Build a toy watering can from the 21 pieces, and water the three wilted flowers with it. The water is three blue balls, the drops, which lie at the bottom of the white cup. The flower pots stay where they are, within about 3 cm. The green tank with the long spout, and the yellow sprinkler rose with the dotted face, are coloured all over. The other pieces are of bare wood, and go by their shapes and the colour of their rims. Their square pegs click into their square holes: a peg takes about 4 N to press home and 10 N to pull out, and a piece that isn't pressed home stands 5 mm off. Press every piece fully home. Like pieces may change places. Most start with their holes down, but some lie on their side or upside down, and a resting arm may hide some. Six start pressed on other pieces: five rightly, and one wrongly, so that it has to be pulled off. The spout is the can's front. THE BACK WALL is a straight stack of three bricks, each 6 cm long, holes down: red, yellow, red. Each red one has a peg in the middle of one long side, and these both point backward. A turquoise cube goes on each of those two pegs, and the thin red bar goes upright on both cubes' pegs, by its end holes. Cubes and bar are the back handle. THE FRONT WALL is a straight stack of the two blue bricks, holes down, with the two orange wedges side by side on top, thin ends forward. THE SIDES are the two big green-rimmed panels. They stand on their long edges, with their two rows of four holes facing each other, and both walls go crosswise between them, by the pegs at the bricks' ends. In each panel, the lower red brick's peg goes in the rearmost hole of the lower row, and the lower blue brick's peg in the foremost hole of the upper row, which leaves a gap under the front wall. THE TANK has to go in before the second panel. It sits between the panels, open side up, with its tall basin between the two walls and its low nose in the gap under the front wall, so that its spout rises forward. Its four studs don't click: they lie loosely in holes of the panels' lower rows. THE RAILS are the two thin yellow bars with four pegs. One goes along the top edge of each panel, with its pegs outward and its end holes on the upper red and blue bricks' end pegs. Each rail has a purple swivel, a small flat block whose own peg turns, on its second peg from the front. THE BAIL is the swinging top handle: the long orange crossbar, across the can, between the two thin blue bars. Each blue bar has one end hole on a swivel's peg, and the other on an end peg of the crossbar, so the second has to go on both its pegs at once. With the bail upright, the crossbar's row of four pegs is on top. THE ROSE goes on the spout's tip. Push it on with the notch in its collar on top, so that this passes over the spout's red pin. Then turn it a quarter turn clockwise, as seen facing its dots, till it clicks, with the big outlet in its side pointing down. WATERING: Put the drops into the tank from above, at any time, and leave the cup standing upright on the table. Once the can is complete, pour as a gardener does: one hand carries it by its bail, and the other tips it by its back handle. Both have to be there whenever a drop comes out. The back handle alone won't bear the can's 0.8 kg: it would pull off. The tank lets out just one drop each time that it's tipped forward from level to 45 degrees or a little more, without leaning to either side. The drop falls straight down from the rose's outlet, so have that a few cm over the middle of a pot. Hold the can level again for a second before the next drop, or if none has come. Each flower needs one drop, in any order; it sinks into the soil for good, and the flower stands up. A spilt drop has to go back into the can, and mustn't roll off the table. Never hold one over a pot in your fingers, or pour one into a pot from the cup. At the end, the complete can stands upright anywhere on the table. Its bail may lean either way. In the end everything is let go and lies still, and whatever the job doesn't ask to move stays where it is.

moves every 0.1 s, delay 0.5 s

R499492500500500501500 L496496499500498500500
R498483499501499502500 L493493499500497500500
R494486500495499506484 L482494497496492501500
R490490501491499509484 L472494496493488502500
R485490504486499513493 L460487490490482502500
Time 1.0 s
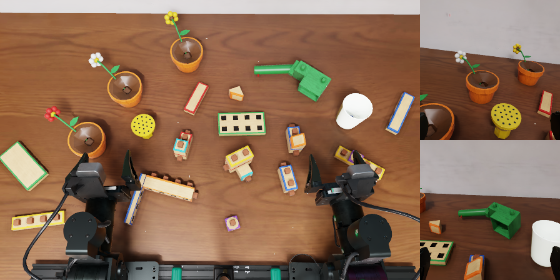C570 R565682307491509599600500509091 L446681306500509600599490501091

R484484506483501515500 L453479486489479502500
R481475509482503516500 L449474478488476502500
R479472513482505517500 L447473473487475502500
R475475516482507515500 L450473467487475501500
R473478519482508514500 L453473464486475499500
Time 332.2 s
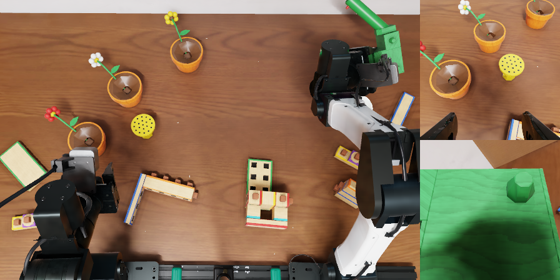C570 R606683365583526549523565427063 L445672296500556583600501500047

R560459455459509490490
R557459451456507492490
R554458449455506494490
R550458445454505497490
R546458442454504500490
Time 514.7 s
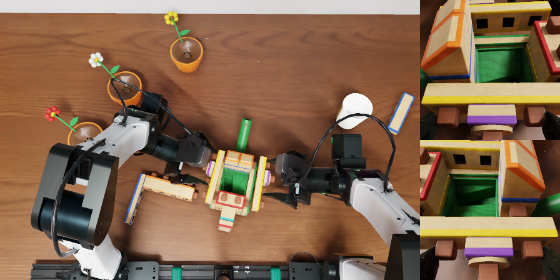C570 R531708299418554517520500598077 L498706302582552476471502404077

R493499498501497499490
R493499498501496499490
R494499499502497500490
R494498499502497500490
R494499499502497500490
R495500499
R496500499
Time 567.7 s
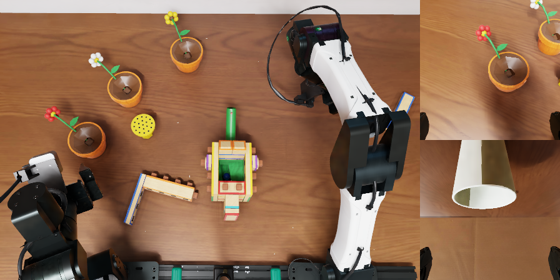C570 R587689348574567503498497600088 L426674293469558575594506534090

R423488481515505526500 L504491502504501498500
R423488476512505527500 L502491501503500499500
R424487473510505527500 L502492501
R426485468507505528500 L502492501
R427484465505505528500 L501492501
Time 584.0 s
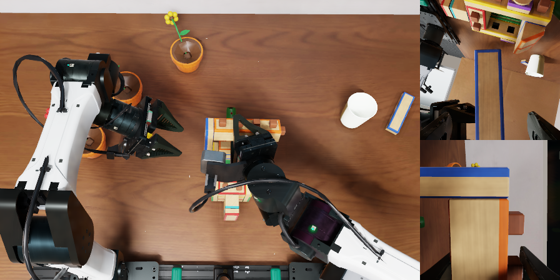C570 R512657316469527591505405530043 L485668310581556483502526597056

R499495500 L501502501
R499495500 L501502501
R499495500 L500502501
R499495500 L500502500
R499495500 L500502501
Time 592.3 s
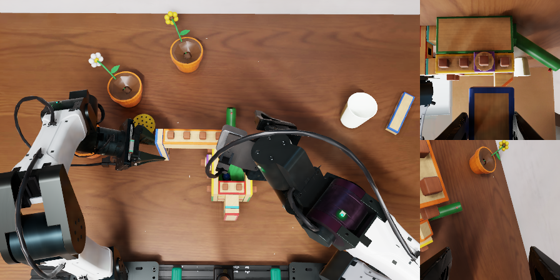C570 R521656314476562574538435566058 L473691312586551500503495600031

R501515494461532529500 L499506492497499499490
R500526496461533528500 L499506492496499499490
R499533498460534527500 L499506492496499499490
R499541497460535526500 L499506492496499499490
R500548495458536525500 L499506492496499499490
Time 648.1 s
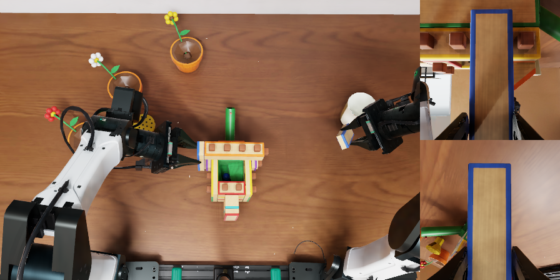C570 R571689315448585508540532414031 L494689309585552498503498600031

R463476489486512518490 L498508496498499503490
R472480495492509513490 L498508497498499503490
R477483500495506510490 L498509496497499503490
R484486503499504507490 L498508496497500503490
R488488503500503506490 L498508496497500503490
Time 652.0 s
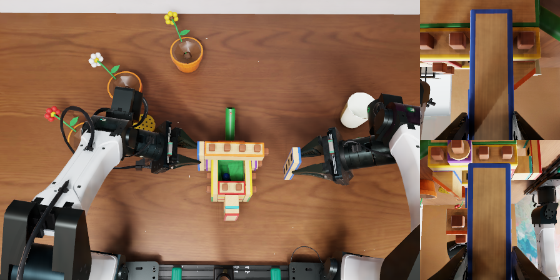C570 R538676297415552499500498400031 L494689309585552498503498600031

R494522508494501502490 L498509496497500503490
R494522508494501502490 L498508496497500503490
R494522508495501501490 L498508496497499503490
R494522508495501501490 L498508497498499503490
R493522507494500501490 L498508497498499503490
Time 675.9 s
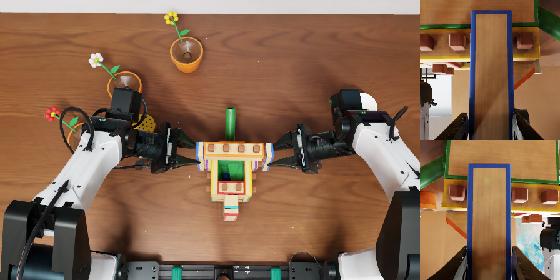C570 R529693306415553497505503400031 L493689309586552498504497600031

R487487493497499510490 L500507497496499503490
R487487493497499510490 L500507497496499503490
R487487493497499510490 L500507497496499503490
R487487493497499510490 L500507497496499503490
R490491495497499508490 L500507497496499503490
R493494496497500505490 L500507497496499503490
R493494495496500505490 L500507497496499503490
R493495494495501505490 L500507497496499503490
R493495493494501505490 L500507497496499503490
R493495492493501505490 L500507497496499503490
R492495492493501506490 L500507497496499503490
R491495491493501506490 L500507497496499503490
R490493491493501507490 L500507497496499503490
R488491490492501508490 L500507497496499503490
R487490491493500509490 L500507497496499503490
R487488493495500510490 L500507497496499503490
R487488493495500510490 L500507497496499503490
R487488492495500510490 L500507497496499503490
R487488492495500510490 L500507497496499503490
R487488492495500510490 L500507497496499503490
R487488492495500510490 L500507497496499503490
R487488492495500510490 L500507497496499503490
R487488492495500510490 L500507497496499503490
R487488492495500510490 L500507497496499503490
R488490495497500509490 L504503494496501500490
R490491498498501508490 L509498492496502497490
R487490496497503510490 L510498492496502496490
R485489495496504511490 L510498491496503496490
R480486492495502513490 L513495488496504494490
R476483490495499515490 L516492487496505492490
R473479488495497518490 L519488484496507490490
R470476485495495520490 L523484482496509487490
R468473484495493522490 L525481480496510486490
R466470482495492524490 L528478478496511484490
R466470483495492524490 L528478478496511484490
R466470483495492524490 L527478478496511484490
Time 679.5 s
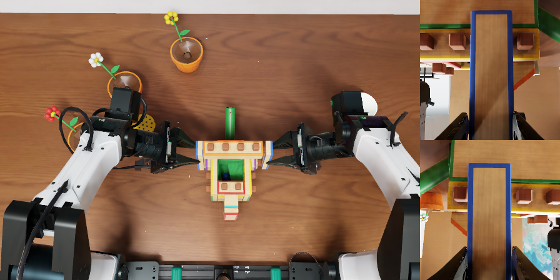C570 R528693307415553502499503400031 L493689310585552499502498600031

R465466483495492528490 L529474477496512481490
R464461482495492533490 L530469476495513478490
R464461481495492532490 L530469476495513478490
R465462479495493530490 L531469477496512478490
R465462478494492527490 L532469477496513478490
R465463477494491524490 L532469475495513478490
R466463479495490523490 L533469475495513478490
R465463479495489523490 L533469475495513478490
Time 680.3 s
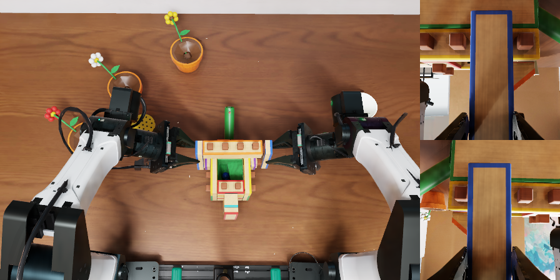C570 R528693307415552503498503400031 L493689310585552499502498600031

R469472481495489518490 L529478477495512484490
R472481483496489512490 L526487479496510490490
R473481485496490515490 L526487480496510490490
R473482486496491517490 L526487479496510490490
R473482485496493518490 L526487479495510490490
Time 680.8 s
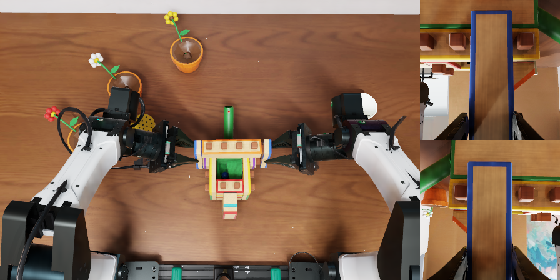C570 R528693307414550505497503400031 L492689310585552500502498600031

R473482484496494518490 L526487479495510490490
R473482484495494517490 L526486480496510490490
R473482483495494515490 L526486480496510489490
R471477483495493518490 L528482479496511487490
R470473482495493521490 L530477477495511484490
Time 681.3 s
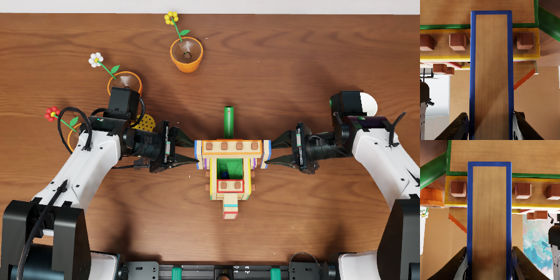C570 R527692307414551502500503400031 L493689310586552500502497600031

R479484487496496514490 L520489484496507491490
R489495492496499507490 L509500489496503498490
R497502494496500501490 L502508493496501503490
R505509497496502496490 L494515497496498508490
R502507497497502498490 L497513497497499507490
R500505496497501499490 L499510496497500505490
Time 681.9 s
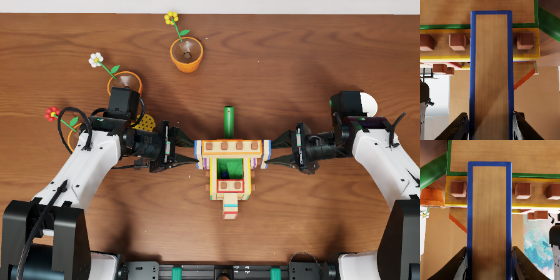C570 R527692307414551502499503400031 L493689310586552500502497600031

R500505496497501499490 L499510496497500505490
R500505496497501499490 L499510496497500505490
R500505496497501499490 L499510496497500505490
R500505496497501499490 L499510496497500505490
R500505496497501499490 L499510496497500505490
R500505496497501499490 L499510496497500505490
R500505496497501499490 L499510496497500505490
R500505496497501499490 L499510496497500505490
R499502497498500501490 L499510496497500505490
R499499499499499503490 L499510496497500505490
R499500498499499503490 L499510496497500505490
R499502497498499504490 L499510496497500505490
R499503497498500504490 L499510496497500505490
R499503497498500505490 L499510496497500505490
R498503497498499505490 L499510496497499505490
R498504497498499505490 L499510496497499505490
R498504497498499506490 L499510496497499505490
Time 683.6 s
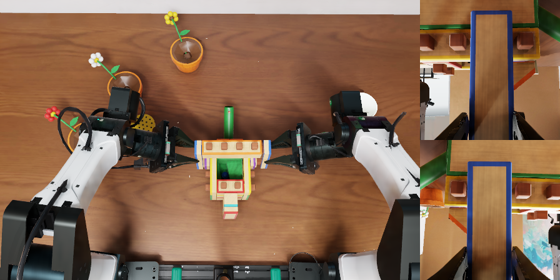C570 R527692307414551502500503400031 L493689310586552500502497600031

R498504497498500506490 L499510495496499505490
R498504497498500505490 L499510495496499505490
R498504497498500505490 L499510495496499505490
R498504497498500505490 L499510496496499505490
R498504497498500505490 L499510496496499505490
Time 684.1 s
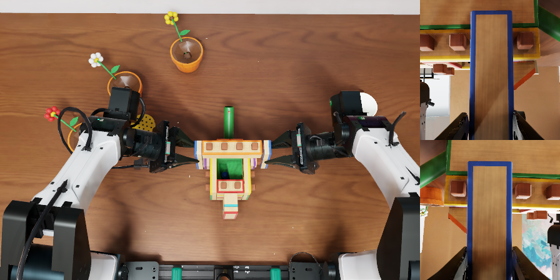C570 R527692307413550502500504400031 L493689310585552500502497600031

R498504497498500505490 L499510496496499505490
R498504497498500505490 L499510496496499505490
R498504497498500505490 L499510496496499505490
R498504497498500505490 L499510496496499505490
R498504497498500505490 L499510496496499505490
R498504497498500505490 L499510496496499505490
R502511494494501501490 L499510496496499505490
R506518490490503497490 L499510496496499505490
R507522489488503495490 L499510496496499505490
R509525487486504494490 L499510496496499505490
R509526487486504494490 L499510496496499505490
R509526487486504494490 L499510496496499505490
R509525487487504494490 L499510496496499505490
R509525487487504493490 L499510496497499505490
R509525487487504493490 L499510496497499505490
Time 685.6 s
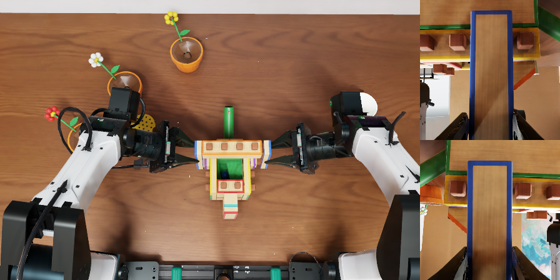C570 R527692307413549501500503400031 L493689310585552500502497600031

R509525487487504493490 L499510496496499505490
R509525487487504493490 L499510495496499505490
R509525487487504493490 L499510496497499505490
R509525487487504493490 L499510496497499505490
R509524489488504493490 L499510495496499505490
R508522490489503493490 L498510495496499504490
R508522490489503492490 L498510496496499504490
R507522490489503492490 L499510496497499504490
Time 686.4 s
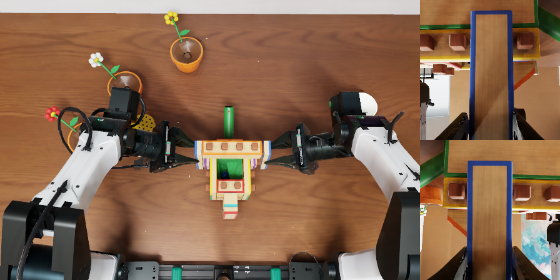C570 R527693307412548501500502400031 L493689310585552500502497600031

R508522489489503492490 L499510496497499504490
R506519490489503494490 L498510495496499505490
R503517491489502496490 L498510495496499505490
R502516491489502497490 L499510496496499504490
R501515491490502498490 L499510496497499504490
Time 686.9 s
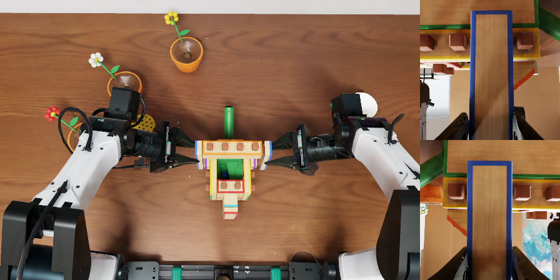C570 R527693307412547501500502400031 L493689310585552500502497600031

R501514491490502498490 L498510496497500505490
R501514491489502498490 L498511495496500505490
R501514491489502497490 L499510496497500504490
R501514491490502497490 L499510496497500504490
R502514491490502496490 L498510496497500504490
R502514491490502496490 L498510496497500504490
R502514491490502496490 L499510496497500504490
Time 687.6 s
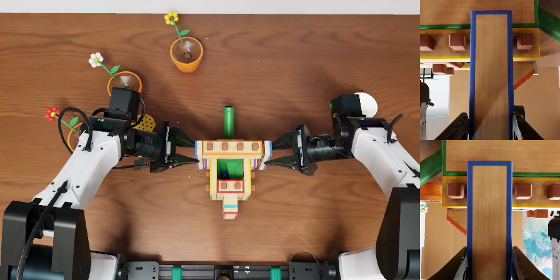C570 R527693307410544501499501400031 L493689310585552500502497600031

R502514491490502496490 L499510496497500504490
R502514491490502496490 L499510496497500504490
R502514491490502496490 L499510496497500504490
R497503494494500500490 L503506493497501501490
R492492497499498504490 L508501491497503498490
R490492497499498504490 L509500490496503498490
R489492497498497504490 L509500490496503498490
R485489495497497506490 L512497489497504496490
R482487495497496508490 L515494487496506494490
R480484493497496510490 L518490484496507491490
R478481491496495512490 L522486483496508489490
R478478489496495513490 L524483482496509487490
R476476489496494515490 L526480480495510485490
R476476489496494515490 L526480479495510485490
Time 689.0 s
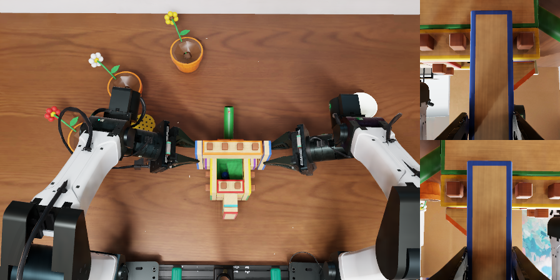C570 R526693307410544500500501400031 L493689310585552500502497600031

R476476489496494515490 L526480480495510485490
R475472489496494519490 L528476479495511482490
R474467489496494524490 L529471478495511479490
R474467488496495523490 L529472478495511480490
R474468487496496522490 L529472477494511480490
R474468486495495519490 L529472477495512480490
R473468485495494516490 L529472477495512480490
R473468487496492515490 L529472477495512480490
R473468487496492514490 L529472478495512480490
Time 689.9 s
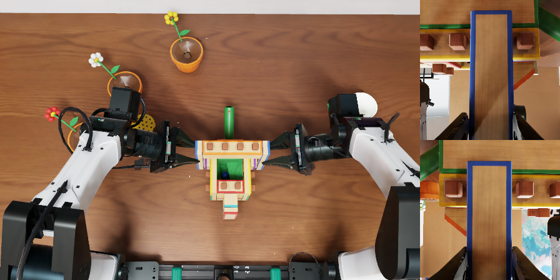C570 R526693307410543500500501400031 L493689310585552500502497600031

R476477490498491509490 L526480480496510485490
R480486491498490504490 L523489482497509491490
R480486492498491507490 L523489482496509491490
R480486492500492510490 L523489482497509491490
R480486491500494511490 L523488482497509491490
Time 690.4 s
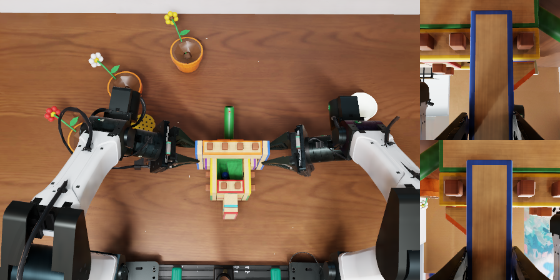C570 R526693307409541502499501400031 L493689310586552499502497600031

R480486491499495512490 L523489482497509491490
R479486490498495510490 L523489482497509491490
R479486489498495509490 L523489482497509491490
R478481488498495511490 L524484480497510488490
R476477488498495514490 L526480479497511485490
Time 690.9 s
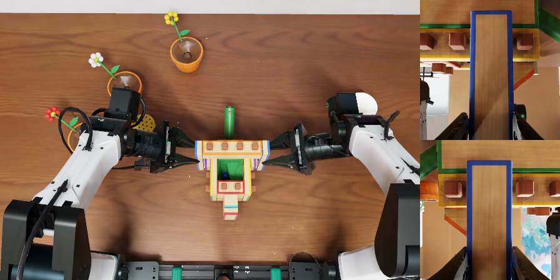C570 R526692306410543499501499400031 L493689310586551499502498600031

R485486492498497508490 L516491486497507493490
R494495497498499502490 L505503492498503500490
R501501499499501498490 L498510497499500505490
R508507502499502493490 L490518500499497510490
R505506501499502495490 L492515499498498509490
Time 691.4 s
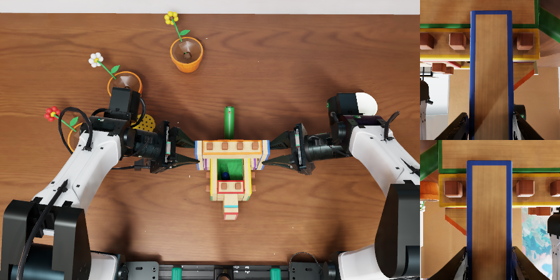C570 R526693307410543499500499400031 L493689310586551499502499600031

R503504501499501496490 L495513497498499507490
R503504500499501496490 L495513498499499507490
R503504501499501496490 L495513498499499507490
R504504501499501496490 L495513498499499507490
R504504501499501496490 L495513498498499507490
R503504501499501496490 L495513498498499507490
R503504501499501496490 L495513498499499507490
R504504501499501496490 L495513498499499507490
R504504501499501496490 L495513498499499507490
R503504501499501496490 L495513498498499507490
R503504501499501496490 L495513498498499507490
R504504501499501496490 L495513498499499507490
R504504501499501496490 L495513498499499507490
R503504501499501496490 L495513498499499507490
R503504501499501496490 L495513498498499507490
R504504501499501496490 L495513498498499507490
R504504501499501496490 L495513498499499507490
R503504501499501496490 L495513498499499507490
R503504502499501496490 L495513498499499507490
R504504501499501496490 L495513498498499507490
R504504501499501496490 L495513498498499507490
R503504502499501496490 L495513498499499507490
R503504502499501496490 L495513498499499507490
R504504501499501496490 L495513498499499507490
R504504501499501496490 L495513498498499507490
R503504502500501496490 L495513498498499507490
R502502501500501497490 L499502499500500502490
R500500500500500499490 L503491499502501496490
L503491499502501496490
L503492499501501497490
L503493498501501497490
L503493499501501497490
L502493498501501497490
L503493498501501497490
L503493499501501497490
L502493498
R501501500499500499531 L502493498501501497531
R501501500499500499531 L503493499501501497531
R501501500499500499524 L503493499501501497524
L503493499501501497500
L503493498501501497500
L503493498501501497500
R502498505499502499500 L501492499
R504495510501502499500 L499491500
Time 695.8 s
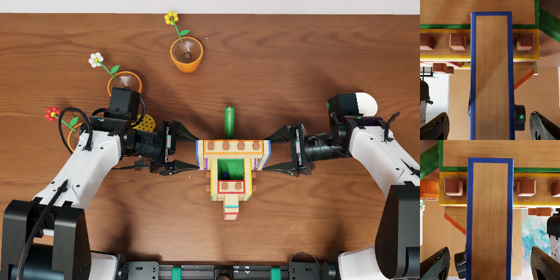C570 R526693307410543499501501400061 L493689310586551499502499600060

R507494510 L496490502501501497500
R510495508 L495489502502501497500
R515496505501501498500 L490484507504501497500
R520494506502501498500 L487478510506501496500
R523490505508499496500 L485470513509501496500
R524488504514497494500 L485464513512502496500
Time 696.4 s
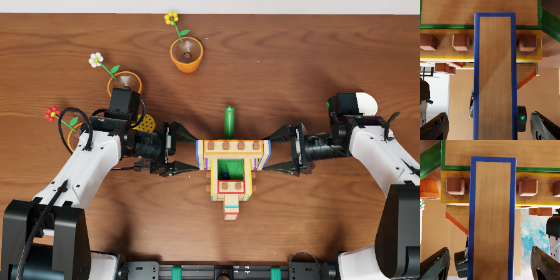C570 R526692307410543499502501400061 L493689308585552497502502600060

R523491497520493490500 L488457512519506495500
R521495491525490486500 L491453512525509495500
R519496486533486481500 L497457510536515495500
R518498484538483477500 L501462509544519495500
R519502482539482474500 L504471505551525495500
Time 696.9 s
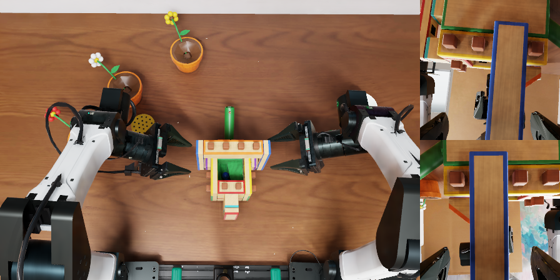C570 R531689307410543498502499400061 L487687307585553495502508600060

R521505483539482472500 L505476504556528495500
R522504486538481470500 L507478504561531495515
R523504488538481468500 L507477506565532495515
R526503492537482467500 L509479505567534495507
R528502493536483466500 L509481503567535495500
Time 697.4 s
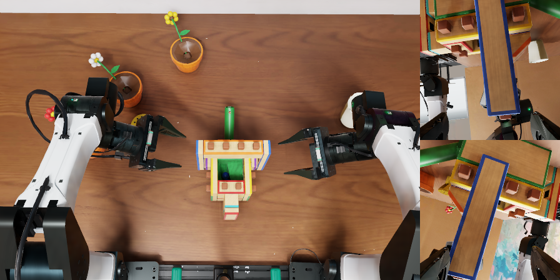C570 R537687302419558503519531407061 L485678308585553496516482597060

R530500496535484465500 L508482502566535496500
R531498497535486464500 L508483501566535496500
R534495498534488463500 L508484500566535496500
R535492498532489462500 L508485499566535496500
R536489499531492461500 L508486498566535496500
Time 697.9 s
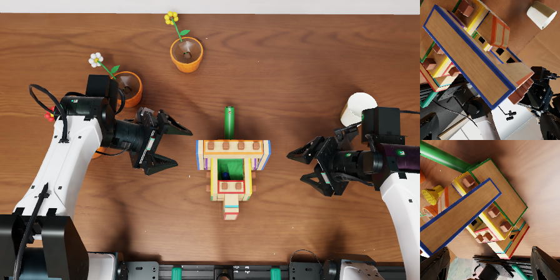C570 R544687298440577522555560441061 L486675308585552498544429555075

R537488499530494461500 L508486497565535497500
R537487498527497463500 L508486497565535497500
R536487498524499465500 L508486497565535497500
R531488498519501470500 L509487497562534497500
R527491498514503475500 L510487497559532497500
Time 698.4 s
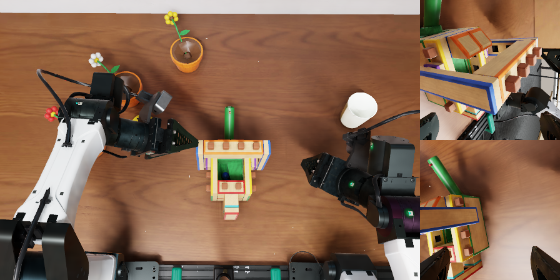C570 R555682297469577555588545487061 L489675307586551500548419466075

R521494499509504482500 L511488497550527497500
R517497499506504487500 L511489497542522497500
R513500500504504492500 L511490497531516497500
R510500500503504495500 L510490497522511497500
R508500500502504497500 L508489497514507496500
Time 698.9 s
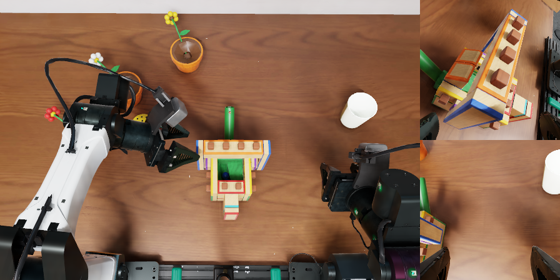C570 R565675297491563577599511503061 L491676306586551500521466408075

R507500500502504498500 L506488497510505496500
R507500500502504498500 L504487498508503496500
R507500500502504499500 L504486498507503496500
R506500500502504499500 L503486498506503496500
R506500500502504499500 L503485497506503496500
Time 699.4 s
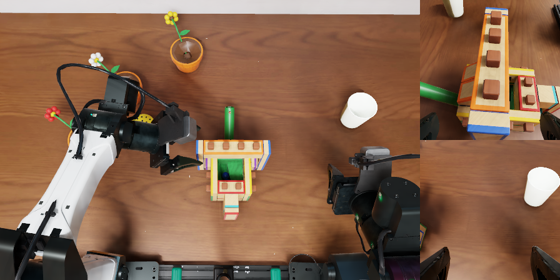C570 R568674297497560580600501504061 L494678306586551501503497400075

R506500500502504499500 L503485498506503496500
R506500500502504499500 L503485498506502496500
R506500500502504499500 L503485498506502496500
R506500500501503499500 L503485498506502496500
R505500500501503500500 L503485498505502496500
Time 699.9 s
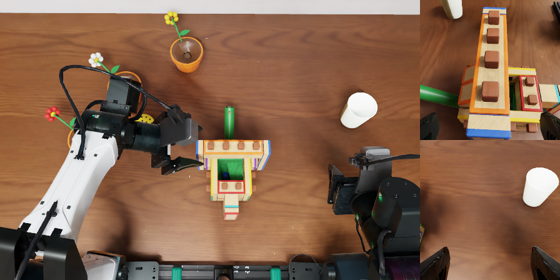C570 R568674297497560580600501504061 L494679306586551501502499400075

R504500500501503500500 L503485497505502496500
R504500500 L503485498506502496500
R504500500501503500500 L503485498506502496500
R504500500501503500500 L503485497505502496500
R505500500501503500500 L503485498505502496500
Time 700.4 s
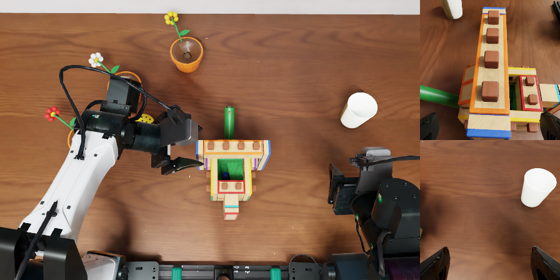C570 R568674297498559581600500503061 L494679306586551501501500400075

R504500500501503500500 L503485498506502496500
R504500500 L503485498506502496500
R504500500501503500500 L503485498505502496500
R504500500 L503485498505502496500
R504500500 L503485498506502496500
R504500500 L503485498506502496500
R504500500 L503485498505502496500
R504500500 L503485497505502496500
R503500500 L503485498505502496500
R502500500 L503485498506502496500
L503485498506502496500
L505486498505503496500
L507487498505503496500
L512490500504503496500
L516493502502504497500
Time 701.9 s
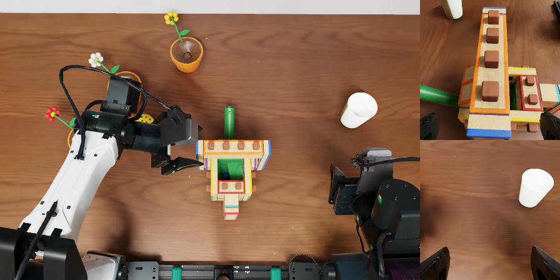C570 R569674297499559581600499501061 L494679306586551501501500400075

L519497501500503497500
L521500502499502497500
L521500501
L520503498498500498500
L517504497497500498500
L515502498497500498500
L512500498497500498500
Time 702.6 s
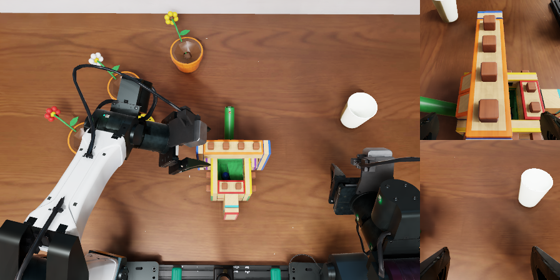C570 R569674297500559581600500501061 L499680307586551499497502400075

L510498498498500498500
L507497498
L505496499499500497500
L504495499500501497500
L503494499500501497500
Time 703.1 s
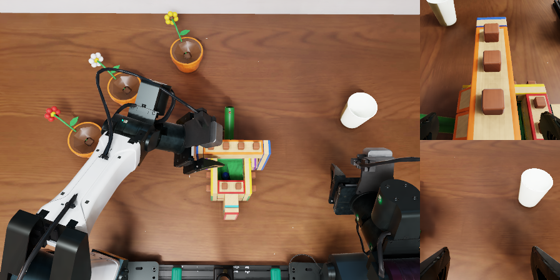C570 R569674297500559581600500501061 L506683307586551498496502400075

L503493498501501497500
L503493498501501497500
L503493498501501497500
L503492499501502496500
L503491499501502496500
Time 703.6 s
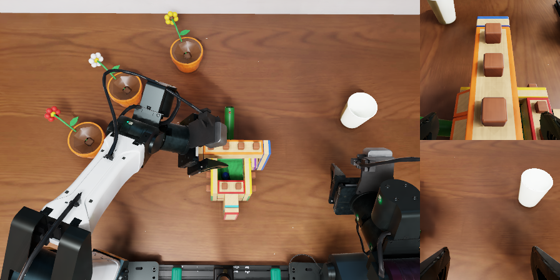C570 R569674297500559581600500501061 L507684307586552498498500400075

L503491499501502496500
L503491499501502496500
L503491499501502496500
L503491499501502496500
L503491499501502496500
L503492499501502497500
L503493499501501497500
L502494500
L501495500
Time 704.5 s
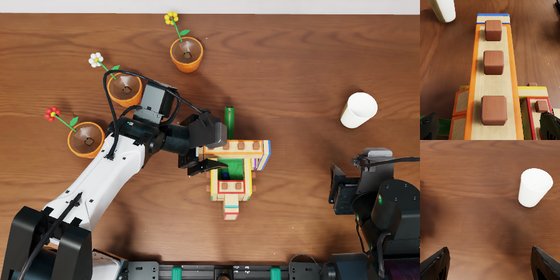C570 R569674297500559581600500501061 L507685307586552498498500400075

L501496500
L501496500
L501496500
L501496500
L501496500
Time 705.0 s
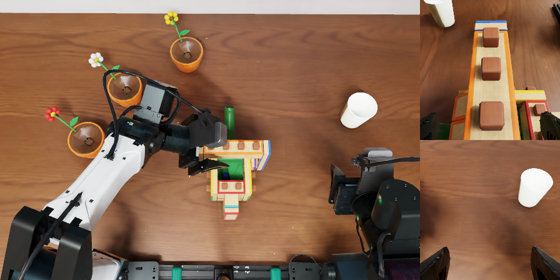C570 R569674297500559581600500501061 L508684307587550497497500400075

L501496500
L500497500
L500497500
L500497500
L500497500501500500460
L500497500501500500460
L500497500501500500460
L500497500501500500464
L500498500501500500469
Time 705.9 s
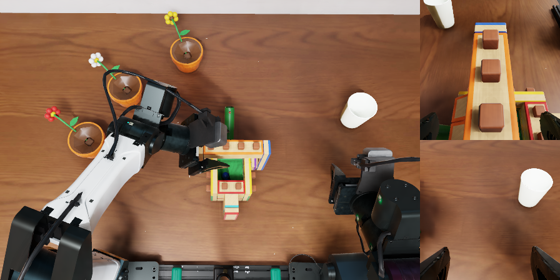C570 R569674297500559581600500501061 L508683306587549497497500400075

L500498500501500500469
L500498500501500500469
L501491502502500500490
L502484505503500499490
L502479505504499500490
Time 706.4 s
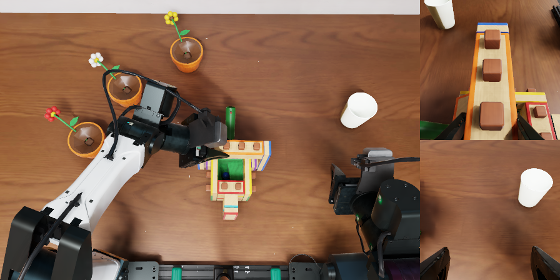C570 R569674297500559581600500501061 L508683307587549497497500400031

L502474506504499500490
L501476504504494500490
L501479502503490500490
L502479501504483499490
L503480500503477497490
L504481500501473496490
L503481501499470495490
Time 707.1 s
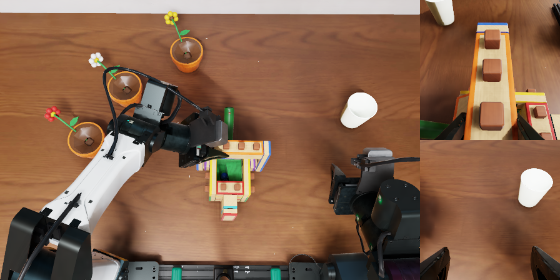C570 R569674297500559581600500501061 L508683306586552497498498400031

L502483504499468495490
L501482506500466495490
L499481509501465495490
L497481512502464495490
L496481515503462495490
